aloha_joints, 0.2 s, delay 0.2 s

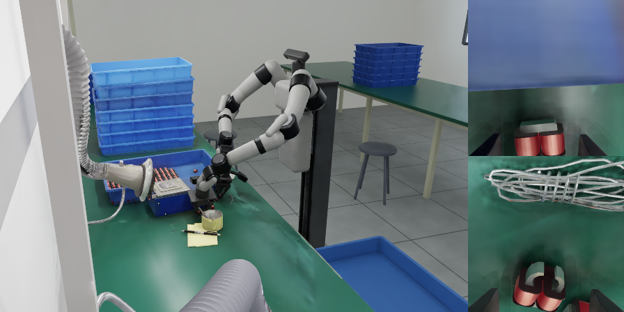R joints -49 13 -78 -89 -53 -6 -73, 395 95 23, 18 -3 -98, 14 99 0, 43. L joints -48 37 -57 -65 1 6 -61, 513 216 21, 1 -33 -94, -100 -3 0, 35. Camera 890 1714 818, -31 -89 -34, -94 33 0
[-0.845, 0.654, -1.000, -1.132, 0.023, 0.113, -1.061, 0.39, -0.863, 0.218, -1.361, -1.551, -0.927, -0.104, -1.280, 0.47]

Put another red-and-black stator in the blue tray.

[-0.840, 0.649, -0.996, -1.130, 0.020, 0.101, -1.061, 0.41, -0.853, 0.209, -1.362, -1.529, -0.934, -0.113, -1.269, 0.48]
